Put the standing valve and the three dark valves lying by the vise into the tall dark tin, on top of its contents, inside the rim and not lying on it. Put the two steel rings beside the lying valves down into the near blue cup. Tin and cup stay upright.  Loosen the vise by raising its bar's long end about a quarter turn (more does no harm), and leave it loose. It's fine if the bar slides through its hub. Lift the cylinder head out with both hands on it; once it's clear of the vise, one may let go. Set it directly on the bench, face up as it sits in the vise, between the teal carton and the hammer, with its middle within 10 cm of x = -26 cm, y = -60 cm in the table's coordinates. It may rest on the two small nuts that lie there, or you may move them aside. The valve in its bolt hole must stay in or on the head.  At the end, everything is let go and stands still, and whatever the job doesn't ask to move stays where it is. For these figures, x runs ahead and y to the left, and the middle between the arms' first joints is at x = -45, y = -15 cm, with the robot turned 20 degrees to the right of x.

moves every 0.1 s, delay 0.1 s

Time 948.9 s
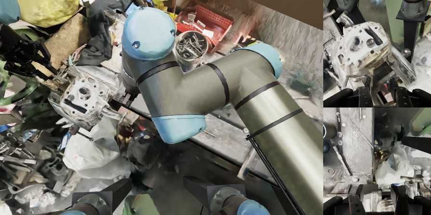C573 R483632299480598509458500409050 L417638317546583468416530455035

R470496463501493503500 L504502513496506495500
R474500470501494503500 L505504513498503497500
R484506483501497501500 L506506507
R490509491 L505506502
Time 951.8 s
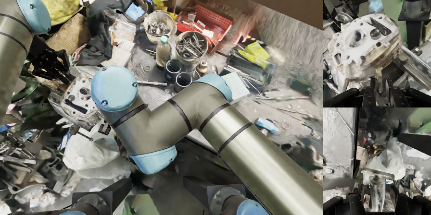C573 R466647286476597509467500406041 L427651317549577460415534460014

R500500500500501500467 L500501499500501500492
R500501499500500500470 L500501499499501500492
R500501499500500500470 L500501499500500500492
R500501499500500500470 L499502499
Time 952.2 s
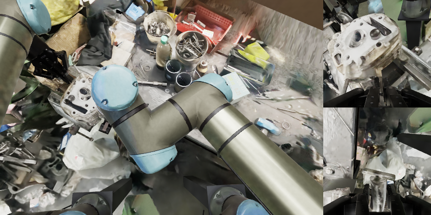C573 R467647286476597509466500406030 L427651317549578461415534460008

L500502499
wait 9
R500497499 L500497499
R500493499 L500494499
R500487499 L500488499
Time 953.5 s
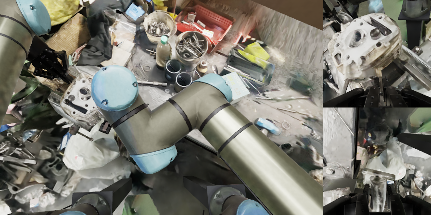C573 R467646286477597509466500406030 L427651317549578461415534460008

R499482499 L499484499
R499474500 L499476500
R499468500 L500470500
R512468501500499501490 L512470500
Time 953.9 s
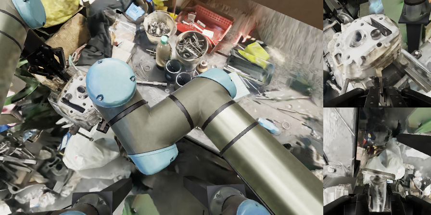C573 R467640286477597508466500406030 L427644317549578461415534460008

R524472501 L523474499500499500492
R545484502500497501490 L542485499500498500492
R555492503500497501490 L552493498500497500492
R565499503500496500490 L561500497500496500492
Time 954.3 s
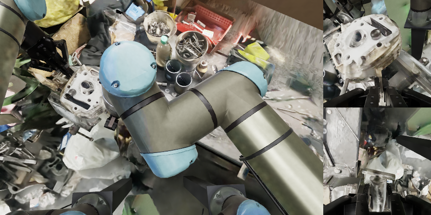C573 R477632287476597508468500405030 L436636316550578461415533458008

R565499502500496500490 L561501497500496500492
R565500502501496500490 L562502496500496500492
R566502501500496501490 L562504495500497500492
R565505500500496500490 L561506493500496500492
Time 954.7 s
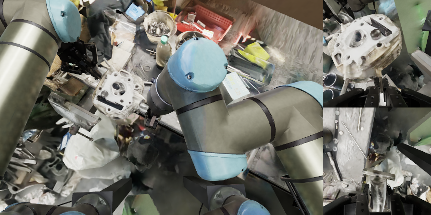C573 R501632287476597506473499404030 L459637315551578464418533454008

R565506500500495500490 L561508492500495500492
R565508499501495500490 L560510491500495500492
R565509498501495501490 L561511490500495500492
R564511497500495501490 L560512489500495500492
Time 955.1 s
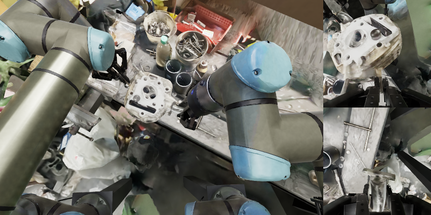C573 R524635287475597505478499402030 L481640312553578467420533450008

R564512497500495500490 L559513489500494500492
R564513497500495500490 L559514489500495500492
R563513497501495500490 L559514489500495500492
R564513497500495500490 L560514488500495500492
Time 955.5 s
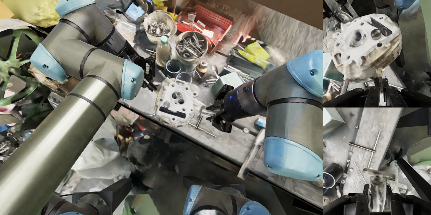C573 R547640286475597503485499401030 L502644308555578471424533444008

R564513497500495500490 L560515488500495500492
R564513497500495500490 L560515488500495500492
R564514497500495500490 L560515488500495500492
R564513497500495500490 L560515488500495500492
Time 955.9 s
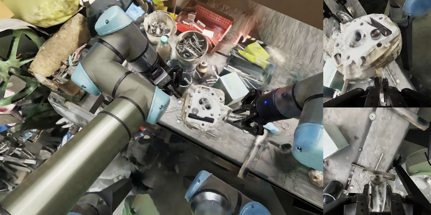C573 R570644285475597502491500400030 L524649304557578475428534440008

R563513497500495500490 L560516488500495500492
R563514497500495500490 L560516488500495500492
R563514497500495500490 L560517488499495500492
R558518498500495500490 L555521488499495500492
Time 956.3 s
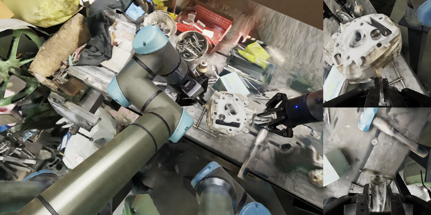C573 R593650283475597500498499400030 L546654300559578479432534435008

R553521499501494500490 L550524490500494500492
R541529499501496500490 L538531492500496500492
R532534498 L530536494
R518540498 L517542497
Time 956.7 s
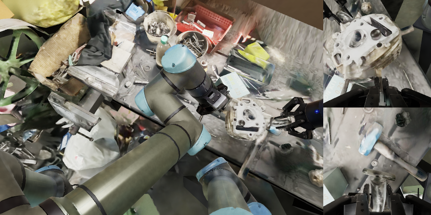C573 R611658283475597499504500400030 L563663296560578482436534431008

R511542499 L510544498
R504540499 L503543499
R502536500 L501538499
R501527500 L500530499
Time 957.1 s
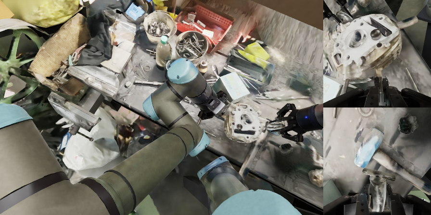C573 R615673282475597499504500400030 L566677296560578482436534431008

R500522500 L499524499
R501516500 L499518500
R501514500 L499517500
R501513500 L499516500
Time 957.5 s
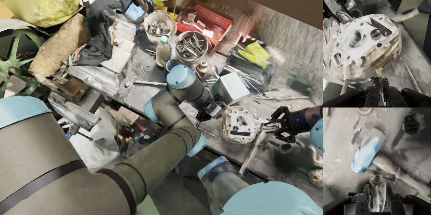C573 R615681282474597499504500400030 L566685296560578482436533431008

R501513500 L499516500
R500512500 L499514499
R501509500 L499511499
R501505500 L499507499
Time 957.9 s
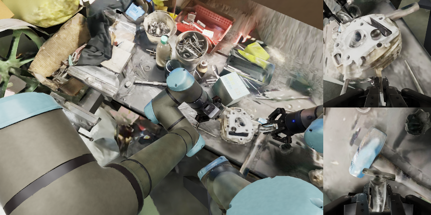C573 R615685282474597499504500400030 L567690296560578482436533431008

L499504500
L499502500
L499502500
L499502500
L499502500
L499502500
L499502500
L499502500
L499502500
L499502500
L499502500
L499502500
R501499500500500500516 L499502500500500500514
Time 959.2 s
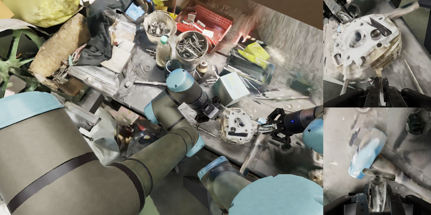C573 R615686282474597499504500400030 L566690296560578482436534431008

R501499500500501500516 L499502500501501500513
R501499500500501500516 L499502500501501500513
R500500500500501500510 L499503500
R501494500 L496498500
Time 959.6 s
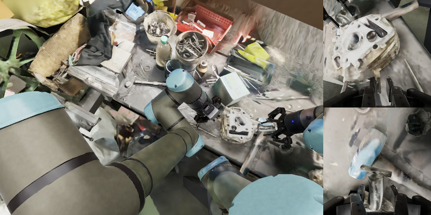C573 R615686282474597499503500400046 L566690296560578482435534432021

R503489500 L492494501
R506477500 L485484504
R508470500 L481477506
R508457500 L482463506
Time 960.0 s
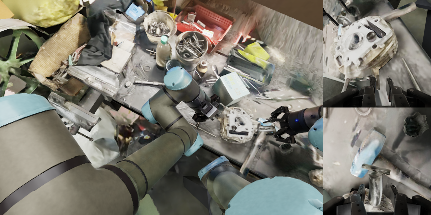C573 R616681282474597499503500400046 L563687296560578482435534432021

R506451500 L485456504
R503453500 L492455502
R501460499 L496462501
R500474499 L500475500
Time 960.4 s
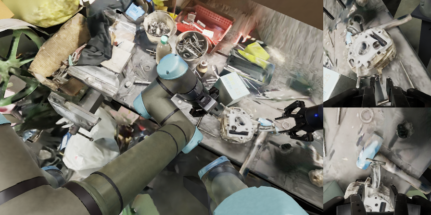C573 R618665283474597499503500400046 L559672298560578482435534432021

R500482499 L500483501
R500493500 L500493500
R500496500 L500497500
hold
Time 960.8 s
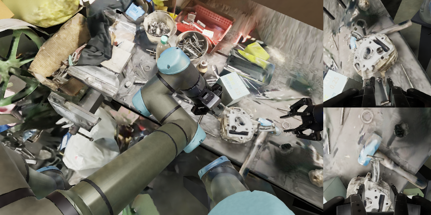C573 R618659283475597499503500400046 L559666298560578482435534432021

hold
hold
hold
hold
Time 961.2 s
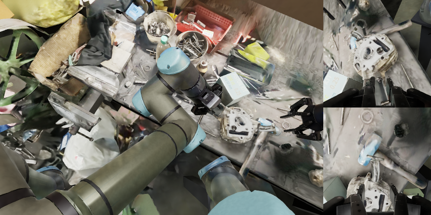C573 R618659283475597499503500400046 L559666298560578482435534432021

hold
hold
hold
hold
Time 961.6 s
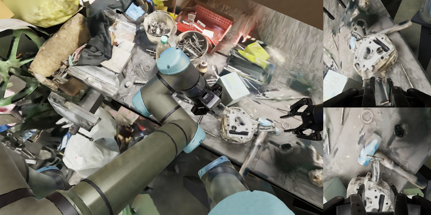C573 R618659283474597499503500400046 L559666298560578482435534432021

hold
hold
hold
hold
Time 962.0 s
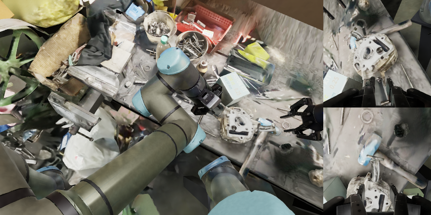C573 R618659283474597499503500400046 L559666298560578482435534432021

done
